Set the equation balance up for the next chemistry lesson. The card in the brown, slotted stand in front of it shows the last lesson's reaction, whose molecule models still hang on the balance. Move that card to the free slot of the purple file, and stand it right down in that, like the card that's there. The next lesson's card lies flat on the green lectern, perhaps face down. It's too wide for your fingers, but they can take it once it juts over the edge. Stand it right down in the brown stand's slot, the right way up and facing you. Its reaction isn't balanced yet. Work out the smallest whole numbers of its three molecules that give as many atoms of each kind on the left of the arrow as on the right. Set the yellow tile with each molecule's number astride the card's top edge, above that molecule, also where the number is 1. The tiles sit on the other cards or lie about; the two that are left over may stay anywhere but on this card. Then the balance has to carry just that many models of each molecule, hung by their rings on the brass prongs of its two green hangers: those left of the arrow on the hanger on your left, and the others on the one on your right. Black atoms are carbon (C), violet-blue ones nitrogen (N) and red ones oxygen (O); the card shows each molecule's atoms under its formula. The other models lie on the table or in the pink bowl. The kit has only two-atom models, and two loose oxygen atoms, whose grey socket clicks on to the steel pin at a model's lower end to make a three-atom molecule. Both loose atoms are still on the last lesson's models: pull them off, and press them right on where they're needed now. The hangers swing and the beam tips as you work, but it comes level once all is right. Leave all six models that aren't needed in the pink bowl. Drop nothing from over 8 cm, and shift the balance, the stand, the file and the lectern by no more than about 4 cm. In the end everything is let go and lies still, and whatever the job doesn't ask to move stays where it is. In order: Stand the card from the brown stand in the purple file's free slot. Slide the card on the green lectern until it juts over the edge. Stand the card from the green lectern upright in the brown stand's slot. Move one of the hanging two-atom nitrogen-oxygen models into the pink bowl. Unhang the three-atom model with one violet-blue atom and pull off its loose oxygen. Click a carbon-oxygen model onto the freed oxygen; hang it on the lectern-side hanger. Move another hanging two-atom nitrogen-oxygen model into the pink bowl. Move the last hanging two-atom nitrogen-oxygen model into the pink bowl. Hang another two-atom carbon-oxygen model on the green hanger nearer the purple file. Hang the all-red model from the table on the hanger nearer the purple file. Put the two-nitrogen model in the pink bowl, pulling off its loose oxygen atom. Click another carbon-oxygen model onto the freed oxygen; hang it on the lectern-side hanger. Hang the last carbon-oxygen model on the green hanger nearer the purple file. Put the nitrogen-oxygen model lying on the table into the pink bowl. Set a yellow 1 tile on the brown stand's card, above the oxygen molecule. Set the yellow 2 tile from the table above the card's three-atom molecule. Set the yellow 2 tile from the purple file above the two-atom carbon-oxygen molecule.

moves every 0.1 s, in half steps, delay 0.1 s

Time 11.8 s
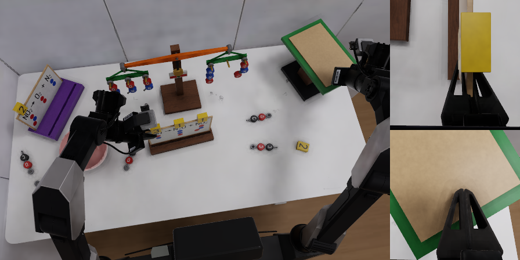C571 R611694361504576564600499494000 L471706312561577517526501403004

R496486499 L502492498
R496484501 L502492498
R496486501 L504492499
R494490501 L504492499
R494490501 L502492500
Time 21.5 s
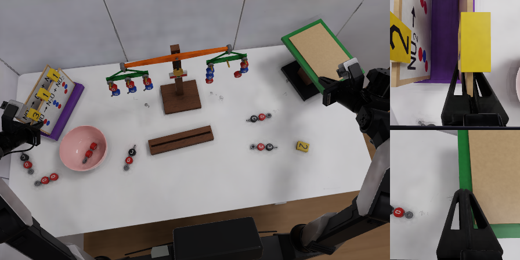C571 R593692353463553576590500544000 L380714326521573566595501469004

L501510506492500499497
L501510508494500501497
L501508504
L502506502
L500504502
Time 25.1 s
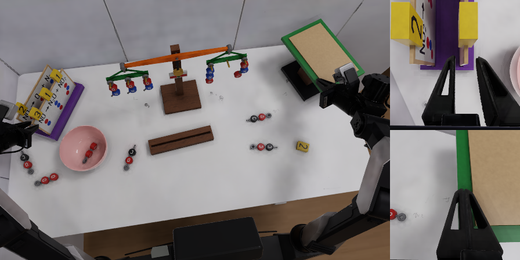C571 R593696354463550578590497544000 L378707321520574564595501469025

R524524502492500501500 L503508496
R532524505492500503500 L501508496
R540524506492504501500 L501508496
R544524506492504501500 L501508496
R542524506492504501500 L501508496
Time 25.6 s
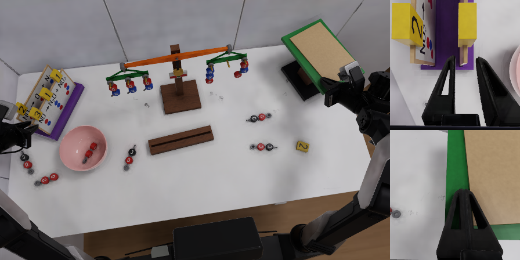C571 R597696355462551577589497546000 L378707321520574564595501469025

R542524506492504503500 L501508496
R542524506493504503500 L500508498
R544524506494504501500 L500506498
R544524506494504501500 L500506498
R542524506492504501500 L500506498
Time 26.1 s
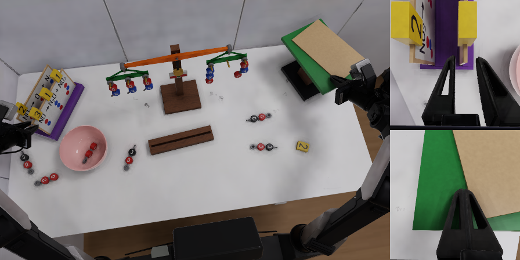C571 R605696357462551577589497546000 L378707321520575564595501469025

R542524506492504503500 L500506498
R542524506493504503500 L500506498
R542524506494504501500 L500504498
R530524502494502501500
R518524501493502503500
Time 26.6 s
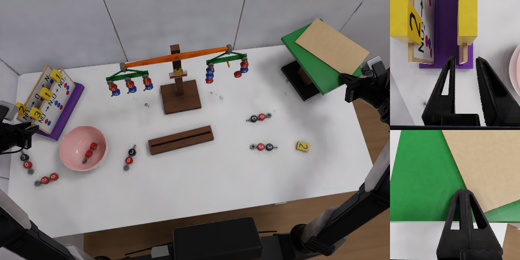C571 R612696359462551577589497545000 L378708321520575563595501469025

R506506499492504503500
R501490496492504503500
R496480497
R496482499
R498482502
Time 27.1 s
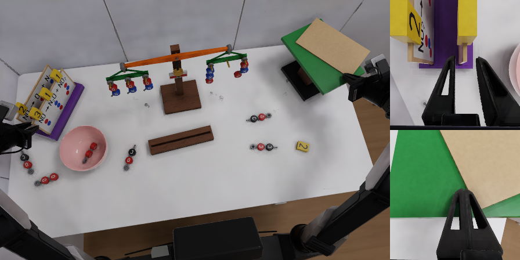C571 R614695358463554576590499544000 L378708321520575563595500469025

R498482500
R498480500
R496484499
R496484499
R496482501
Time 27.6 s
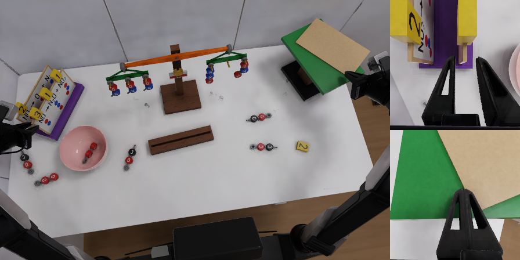C571 R614692358463554576590500544000 L378708321520575563595500469025

R494482501
R496488499
R496494499
hold
hold
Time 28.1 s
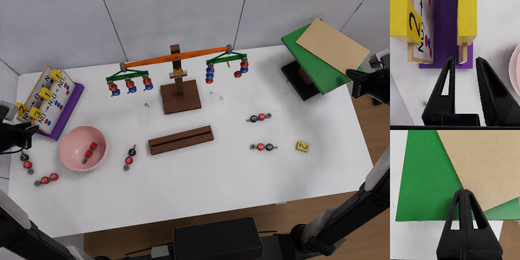C571 R613689358463554576590500544000 L378708321520575563595500469025

hold
R509486509521484481500
R519476519542468464500
R533476521551464457500
R544484517551468455500
R554496516549472455500
R560504515547474456500
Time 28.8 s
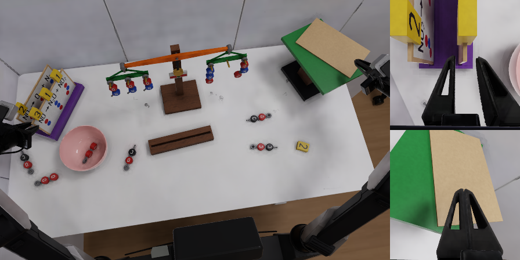C571 R617681362457536582566450557000 L378708321520575563595500469025

R569514514547474454514
R575522513547476452506
R568538516547480452510
R558550519547480452505
R529574522547480452532
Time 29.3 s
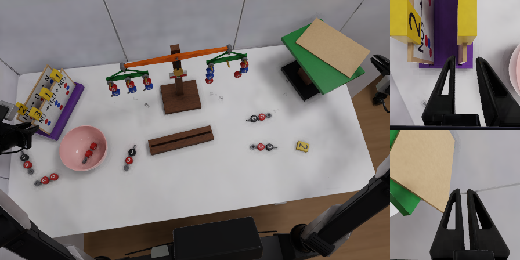C571 R630681365449519584520408533009 L378708321520575563595500469025

R508594525545480452528
R498576516524488473516
R499544506503496496500
R500518502
hold
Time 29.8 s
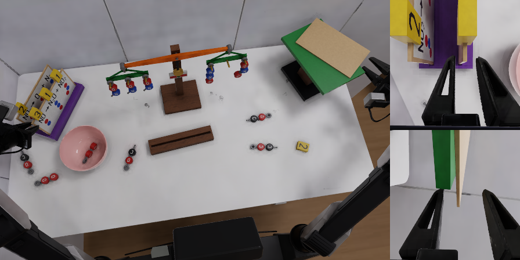C571 R633695369445513583493401511039 L378708321520575563595500469025

hold
hold
hold
R485500520
R472500538
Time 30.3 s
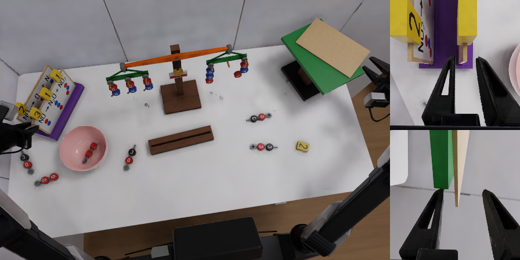C571 R633694369445513582493401510039 L378708321520575563595500469025

R475500533
R478510529
R482510530
R487508522
R490508511
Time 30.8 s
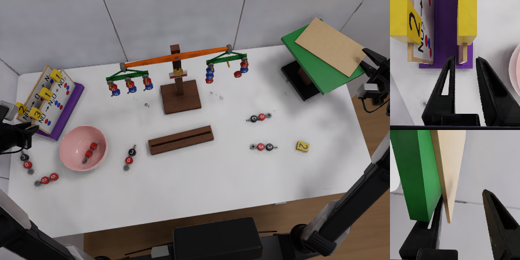C571 R628693376444512582493401510039 L378708321520575563595500469025

R499506504
R502504502500502500461
R502502502500502500461
R500502500500502500475
R500502500500500500495
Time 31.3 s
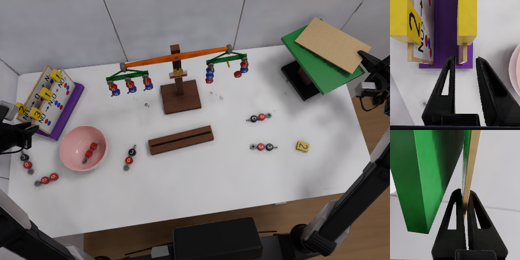C571 R627693377444512582492401509005 L378708321520575563595500469025

R500508500
R502510500
R500512500
R500498500
R502482500
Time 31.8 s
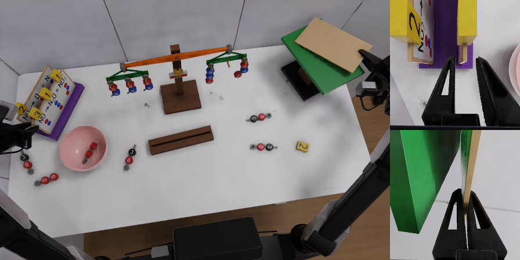C571 R627692377444511582492401508004 L378708321520575563595500469025

R500472500
R502466500
R502474500
R500480498
R500488498
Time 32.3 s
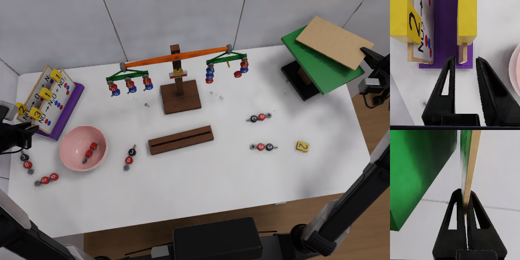C571 R627690377444513582494401512004 L378708321520575563595500469025

R502492498
R502494498
R502494500
R500494500
R500494500
R502494498
R500494498
R502494498
R502494500
R502494500
R502494498
R502494498
R502494500
R500494500
R502494498
R502494498
R502494500
R502494500
R502494498
R502494498
R502494500
R500494500
R478480454490496503496
R455466406477490507496
R441440378475486508496
R442438374472486510496
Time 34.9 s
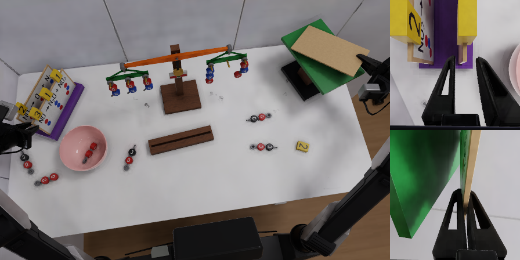C571 R621688367439520577496403523004 L378708321520575563595500469025

R437444380473486508496
R430452383472486510496
R417470393470486512496
R407488402470486512496
R397510416471486508496
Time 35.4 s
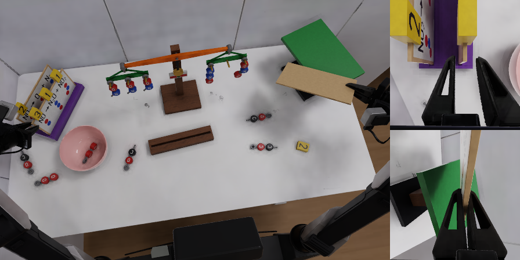C571 R604682340428533561501413548004 L378708321520575563595500469025

R384526424470484510496
R378534434472482510496
R376538437475482508496
R375542439476482509496
R374542435476480509496
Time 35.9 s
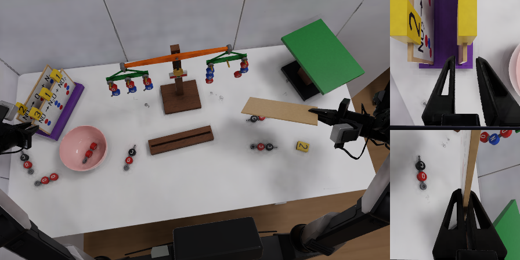C571 R578691324419541543502429571004 L378708321520575563595500469025

R374542439475480508496
R373544445472480510496
R369546457470476512496
R365550466468474513496
R365552486461472515496
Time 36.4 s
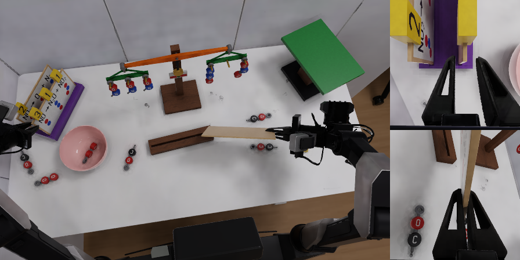C571 R549701314411540522498450586004 L378708321520575563595500469025

R365558500456472514496
R366560519453472515496
R368558531453472515496
R371562536451472515496
R373566538451472515496
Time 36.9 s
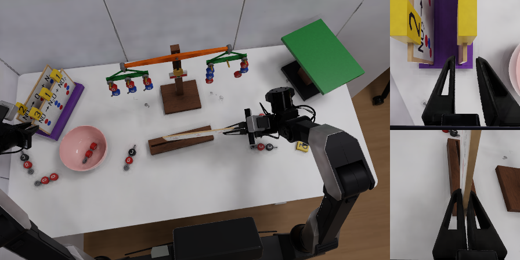C571 R519710318405529490485483597004 L378708321520575563595500469025

R420554523471482508496
R467540507488492500496
R494516497
R499496504
R500494502
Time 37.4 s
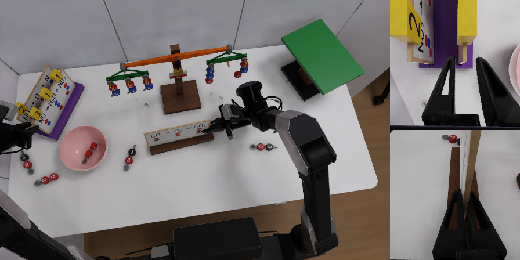C571 R505719321406522475475501597004 L378708321520575563595500469025

R500494502
R500496502
R502496502
R502496502
R500496502
R500496500
R500496502
R502496502
R502496502
R502496500
R500496500
R500496502
R500496502
R502496500
R502496500
R502496502
hold
R500496500
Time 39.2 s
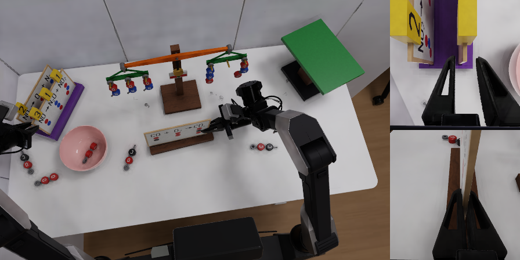C571 R505719321406522475475501597004 L378708321520575563595500469025

R500496500
R500496502
R502496502
R502496500
R508496503
R511494506502498498496
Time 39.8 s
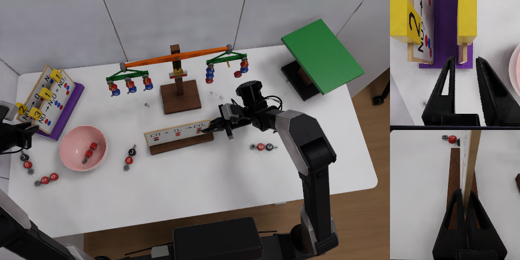C571 R505719321406522475475501597004 L378708321520575563595500469025

R511494508
R505494507
R503498505
hold
hold
R502498502
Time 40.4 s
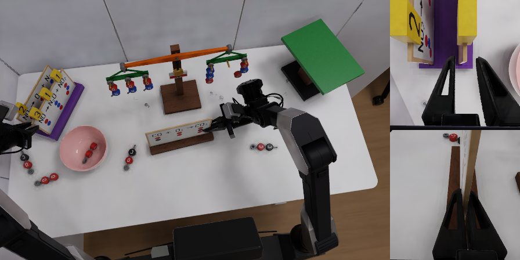C571 R507718321406523475474501597004 L378708321520575563595500469025

hold
hold
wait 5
R500506500
R500510502
R500510502
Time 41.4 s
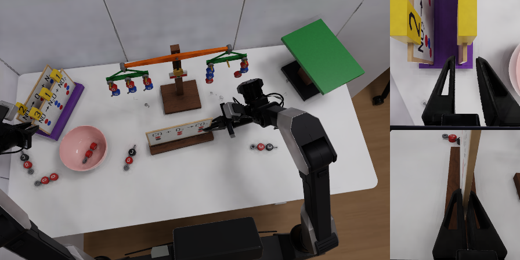C571 R507718322406523475474500597004 L378708321520575563595500469025

R500514500
R500516500
R502512498
R506510501
R512508502
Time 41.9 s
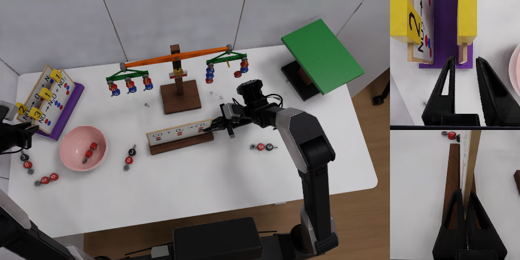C571 R507720322406523475474500597004 L378708321520575563595500469025

R512508504
R507506505
R502506502
R502510502
R500516502
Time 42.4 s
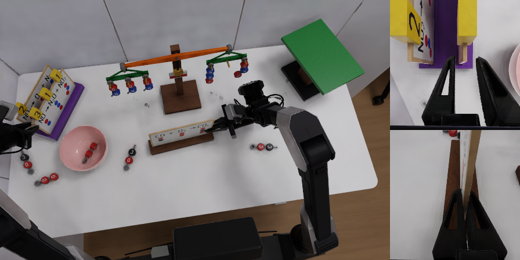C571 R508721322406522474474500596004 L378708321520575563595500469025

R500514502
R498510502499502494496
R494510499499502490496
R494512499501502490496
R494512499501500492496
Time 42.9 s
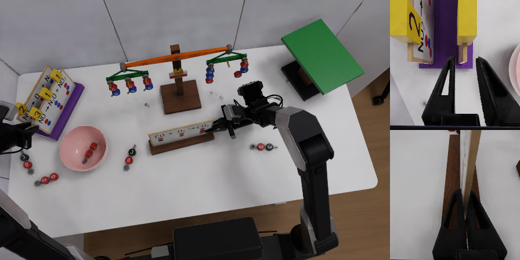C571 R508724323406525475475501597004 L378708321520575563595500469025

R496508499
R496504499
R498502502
R498502502
hold
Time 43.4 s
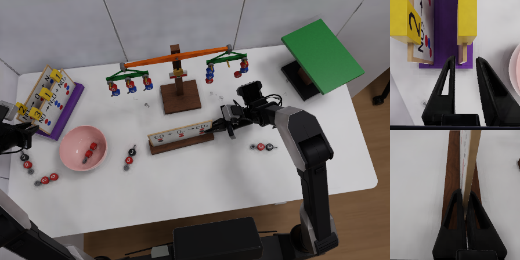C571 R508724323407528476475501597004 L378708321520575563595500469025

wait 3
R498502500502500500536 L515460482508494499500
R498502500502500500536 L532420462518488499500
R518498503498500498527 L574416478526482500500
R537492507498500498507 L606436505530480502500
R549486513 L638474526526488500500
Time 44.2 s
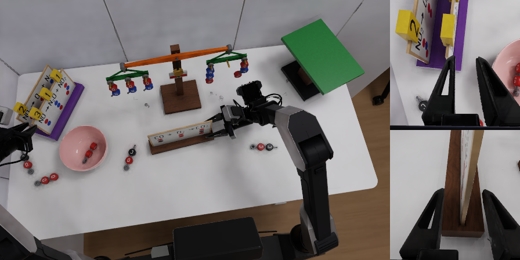C571 R509724322407528475474499596039 L386696318513566574598503481025

R554486518 L639492532524488500500
R534492513 L638494536524488500500
R515500508 L640494537522490499500
R504506501 L640492537524490500500
R502506498 L640492539525490498500
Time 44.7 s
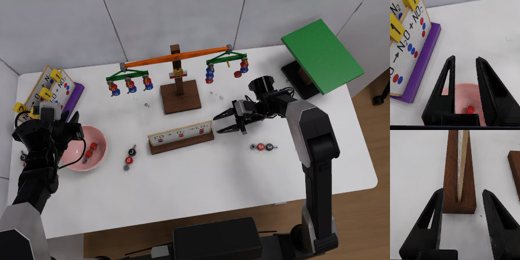C571 R517721326407529477475499597039 L415693327499549587600504498025

R500504498 L642496537523490497500
R500504498 L642500539520490499500
L642500537520490499500
L642494537523490497500
L643486533523490497513
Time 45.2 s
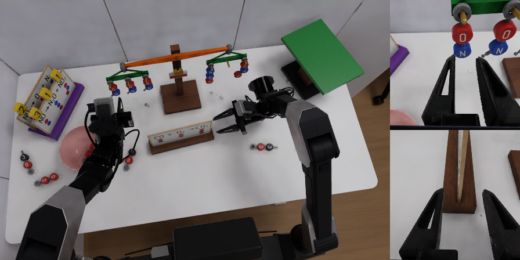C571 R517721326407529477475499597039 L445690336486530594599502514025

L643484529521490497513
L595488516512496498508
L544496504
L502496500
L498496500
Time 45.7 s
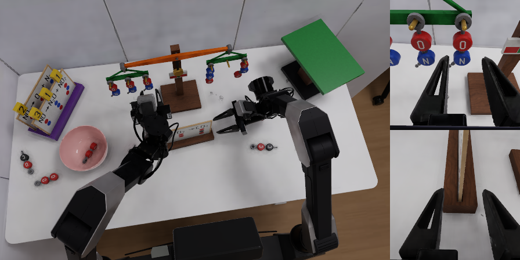C571 R517722325407529476475499597039 L467689340482520596598499519038

L498496500
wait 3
L493498521501496496500
L490502541499494494500
L489506549499494496500
L492514543
L496510526
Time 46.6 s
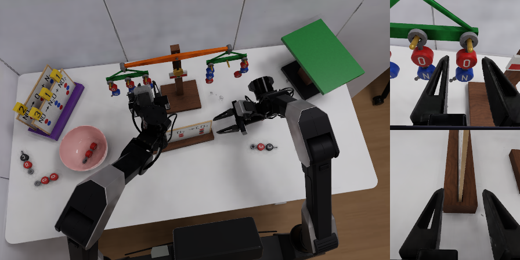C571 R517722325407529476475499597039 L465688347478520596597496523038

L499504510
L504504503500502500462
L504502501500502500462
L502502500500502500476
L502500500500502500478
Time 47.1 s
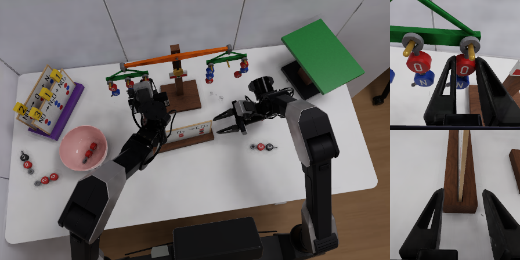C571 R517722325407529476475499597039 L465688349478520595597496523023

L502500500500500500478
L502502500500500500478
L506498485
L508496471
L509492463
L513490468
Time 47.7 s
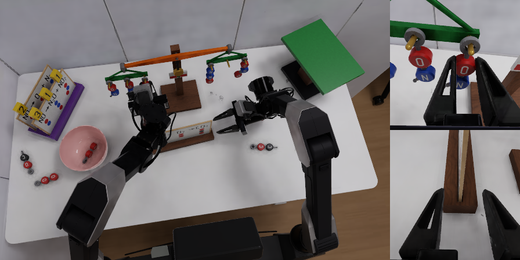C571 R517722325407529476475499597039 L464689346478521595597497523023

L510492473
L506496485
L506496487
L506496487
L509496483
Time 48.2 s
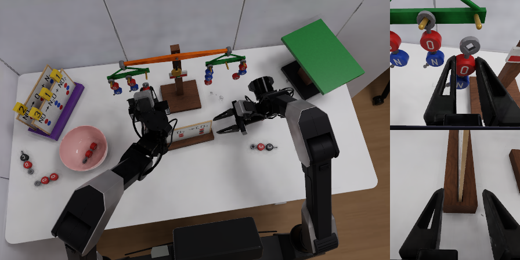C571 R517722325407529476475499597039 L465687342478521595597497523023

L509494483
L509494483
L506496489
L505498493
L505500497
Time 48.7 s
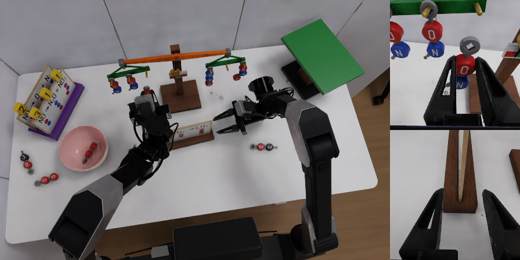C571 R517722325407529476475499597039 L466686339478520595597496523023

L504500499
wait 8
R513478520500532498500 L457516479483496506490
R524458542503562494500 L413530459468494510490
R537430550511580494500 L383530446462490511490
R546406561517594494500 L379526446464488511490
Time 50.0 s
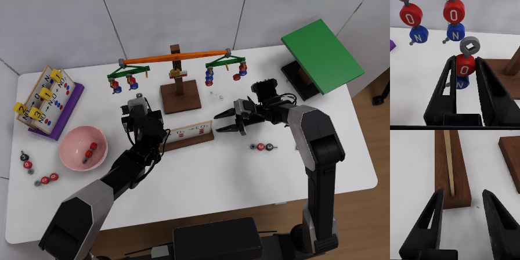C571 R518723329406532491492504600039 L458691333475533591597504525023

R550396562517602494500 L381530446462490511490
R550392558517600496500 L383534446462490511490
R539394540519580497500 L381532446462488513490
R527414534513570494500 L383534446462490513490
R525426536511570494500 L383534446462490511490
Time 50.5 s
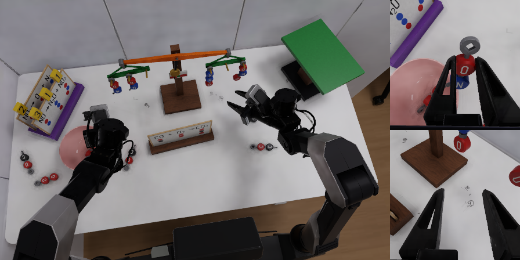C571 R530705346432537563566493575039 L430699321464557574593522528023

R523430536509570495500 L383536446462488511490
R521428537509568495500 L411552459471490508490
R519430539509568495500 L439570473481492503490
R503452523506538499500 L472584486490496501490
R485480504502506500500 L489592492494498501490
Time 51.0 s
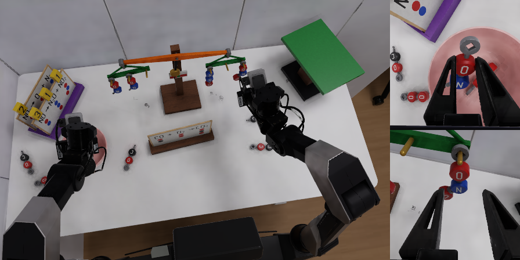C571 R539690356485535592597486521039 L410710311456569557590534528023

R492506497 L497560493496500501518
R498504500 L499526494496502499518
L498502500500502500515
hold
hold
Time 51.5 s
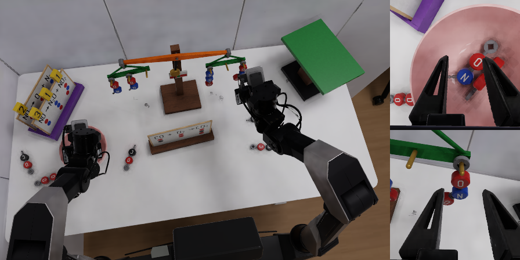C571 R539690356486535592597485520039 L409721311456571555590535527039

hold
hold
L500472500
L500446500
L501424504
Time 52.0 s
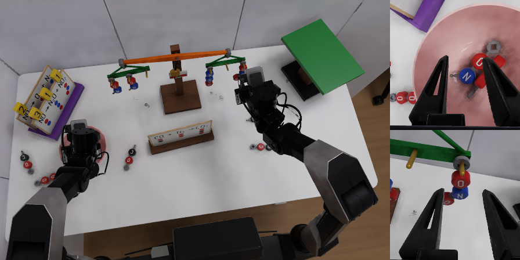C571 R538690356486535592597486520039 L409719310456571554590536526039

L499422504
L500452502
L500480502
L500498500
hold
